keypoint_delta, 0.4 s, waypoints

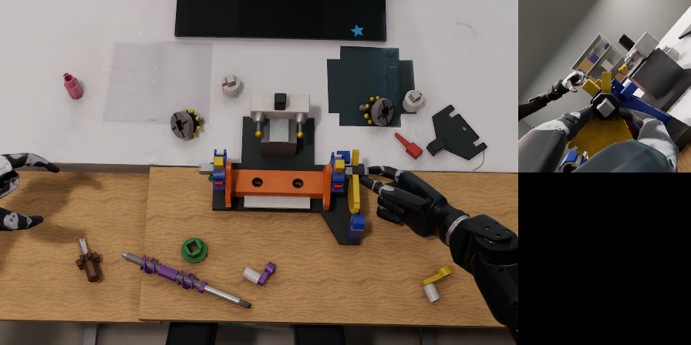R 158 1034 375, -94 -22 25, -1 76 65, 26, tips 10 92 162, 10 142 177, -5 101 117, -19 108 113, -38 117 111. L -296 934 310, 81 57 -14, 26 -13 96, 60, tips 9 92 160, 11 172 162, 26 112 111, 34 109 111, 57 108 108. Camera 1117, 0 94 35, 100 0 0

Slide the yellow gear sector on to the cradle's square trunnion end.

R489501500499511509499485487t500500500m500500500 L500500500501499504499501496t500500500i500499500m500500500
